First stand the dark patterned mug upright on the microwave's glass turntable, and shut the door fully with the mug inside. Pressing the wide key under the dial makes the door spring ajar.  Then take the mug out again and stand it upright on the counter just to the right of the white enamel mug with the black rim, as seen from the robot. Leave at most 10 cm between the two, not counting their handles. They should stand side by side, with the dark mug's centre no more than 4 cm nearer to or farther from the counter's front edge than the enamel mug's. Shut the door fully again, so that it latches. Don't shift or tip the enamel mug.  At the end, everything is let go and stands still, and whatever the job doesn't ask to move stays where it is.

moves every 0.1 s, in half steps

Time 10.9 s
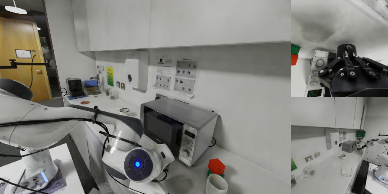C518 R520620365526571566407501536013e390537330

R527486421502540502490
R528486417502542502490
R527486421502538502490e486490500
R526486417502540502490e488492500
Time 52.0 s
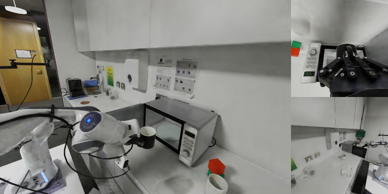C518 R499603384546568558422499563013e360543314

R539500543
R553498555
R561498556
R567498557495504497490
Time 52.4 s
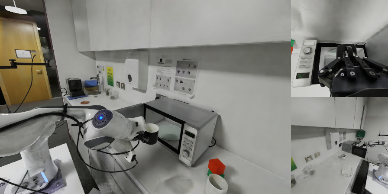C518 R504603392544567560421497561013e367544315

R573498560493504497490
R576498564493504497490
R575496560493506497490
R577496559493506497490
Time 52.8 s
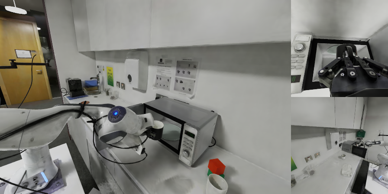C518 R513604403543567561421496561013e380543320

R577496559493506495490
R572494552493506495490
R572496552493506495490
R573498554493506495490
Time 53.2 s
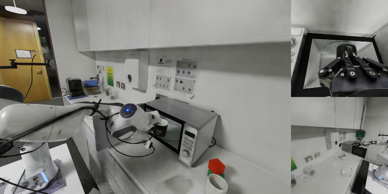C518 R522606414542568560421496561013e392542326

R565496541495506495490
R565496543495506493490
R563496541495506493490
R552490527495506493490
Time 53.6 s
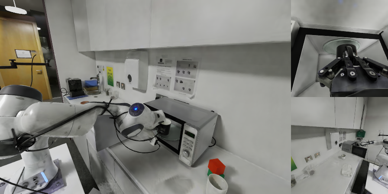C518 R530609424542568560421496561013e402544334

R550490527495506493490
R548488521497506492490
R545488518497506492490
R540490514497506492490
